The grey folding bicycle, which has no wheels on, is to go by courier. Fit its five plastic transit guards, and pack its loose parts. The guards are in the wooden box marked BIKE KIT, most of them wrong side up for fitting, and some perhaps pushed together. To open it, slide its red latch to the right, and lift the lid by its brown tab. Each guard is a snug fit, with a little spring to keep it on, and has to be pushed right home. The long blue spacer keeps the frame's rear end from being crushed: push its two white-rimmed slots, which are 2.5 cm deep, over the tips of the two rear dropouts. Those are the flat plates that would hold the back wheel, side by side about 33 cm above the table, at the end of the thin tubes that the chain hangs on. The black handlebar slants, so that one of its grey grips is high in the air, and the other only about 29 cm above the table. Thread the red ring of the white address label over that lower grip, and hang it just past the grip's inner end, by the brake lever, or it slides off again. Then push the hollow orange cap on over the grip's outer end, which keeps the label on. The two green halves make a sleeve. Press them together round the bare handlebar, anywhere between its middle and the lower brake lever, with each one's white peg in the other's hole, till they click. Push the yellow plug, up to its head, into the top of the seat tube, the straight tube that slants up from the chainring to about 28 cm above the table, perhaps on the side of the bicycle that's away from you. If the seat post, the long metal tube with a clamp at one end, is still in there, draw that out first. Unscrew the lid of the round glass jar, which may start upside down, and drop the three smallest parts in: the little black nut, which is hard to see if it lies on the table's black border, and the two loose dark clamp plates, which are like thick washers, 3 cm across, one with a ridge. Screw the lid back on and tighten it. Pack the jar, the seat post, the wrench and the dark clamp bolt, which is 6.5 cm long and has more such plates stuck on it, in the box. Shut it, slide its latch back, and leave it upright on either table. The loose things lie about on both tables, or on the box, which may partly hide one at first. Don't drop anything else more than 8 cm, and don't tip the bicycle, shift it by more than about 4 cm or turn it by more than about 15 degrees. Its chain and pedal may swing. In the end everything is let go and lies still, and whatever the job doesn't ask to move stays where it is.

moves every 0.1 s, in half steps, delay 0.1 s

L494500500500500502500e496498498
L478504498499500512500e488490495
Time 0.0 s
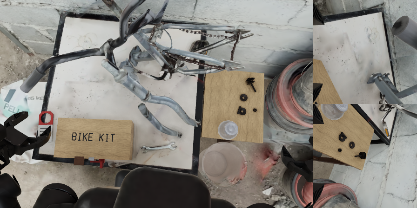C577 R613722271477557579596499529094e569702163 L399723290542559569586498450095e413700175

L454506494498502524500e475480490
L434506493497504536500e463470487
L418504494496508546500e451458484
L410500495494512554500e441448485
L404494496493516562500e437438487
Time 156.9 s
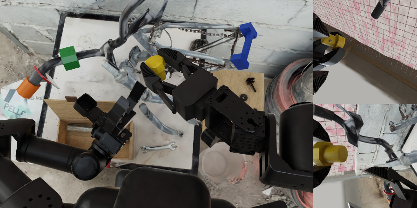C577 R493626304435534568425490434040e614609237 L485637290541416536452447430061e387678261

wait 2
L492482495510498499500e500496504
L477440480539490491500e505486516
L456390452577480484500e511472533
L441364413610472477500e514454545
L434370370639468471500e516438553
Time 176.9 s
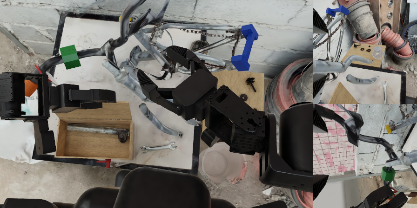C577 R493625304435534568425490435073e614609237 L470675291574567510433574503073e367644236

L564620471508540521500e532540599
L565630465510542523500e542540600
L564632455512546523500e552538600
L560628451516550523500e562534599
L554626448520552524500e571530594
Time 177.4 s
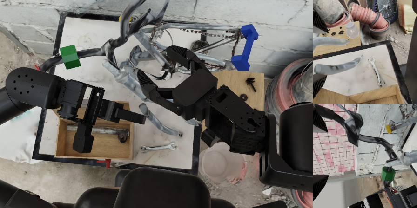C577 R493625304435534568425490435073e614609237 L486709282557582493427555541073e379653260

L548620446522552522500e579526586
L540614447524554522500e584522579
L534606451527554520500e589518571
L527596458529552518500e587514561
L519586463527550516500e586510551
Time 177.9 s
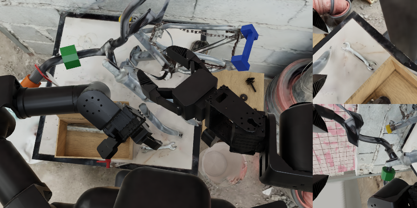C577 R493625304435534568425490435073e614609237 L496738271537593493450526582073e399659280

L516574471525548514500e581506542
L514562479525542512500e574504534
L509550483521536508500e562502525
L505538486518530505500e549500518
L503526490514522505500e539500513
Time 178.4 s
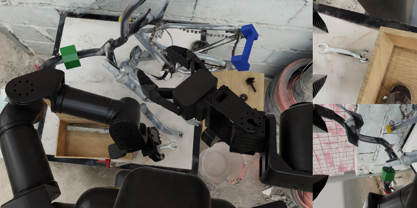C577 R493625304435534568425490435073e614609237 L500753267528596502481503598073e416661288

L502516494508514505500e525500508
L500506500502506502500e512500503
hold
hold
hold
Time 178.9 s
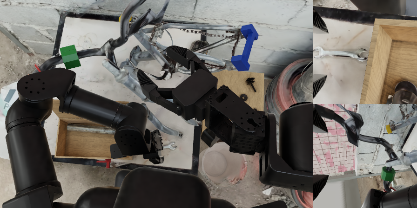C577 R493625304435534568425490435073e614609237 L500755266526596503487500599073e420661290

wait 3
L500506500502500500487
L502512500502500500487
L502514496500502500479
L503514492498502500485
L505516492498502500485
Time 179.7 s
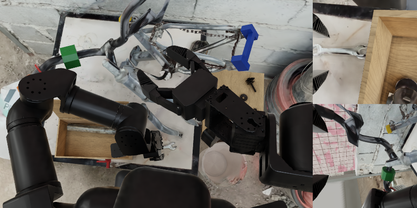C577 R493625304435534568425490435073e614609237 L500757267526596505488499599052e421662290

L505520492498500500491
L507524492498500500494
L507524492
L505516492
L501506492498500500460
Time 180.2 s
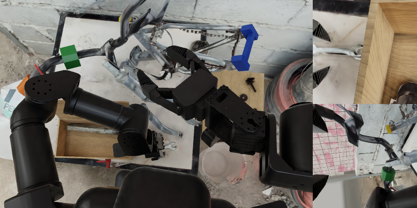C577 R493625304435534568425490435073e614609237 L502761267526596504488499599043e422664289

L501502492498500500460
L501502492498502500468
L501502492498502500486
L500502494500500502486
L500502494500500502486
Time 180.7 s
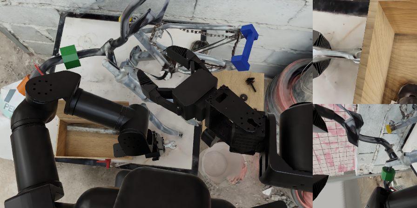C577 R493625304435534568425490435073e614609237 L502761267526596504488499599015e422665289

L500492494
L498482496
L500474500
L504470506
L504470506
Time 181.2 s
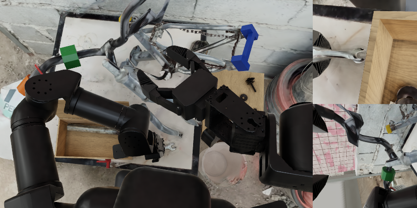C577 R493625304435534568425490435073e614609237 L501758265525597503488500599015e423663290

L504470506
L504472506
L504472504
L502480504
L502490506
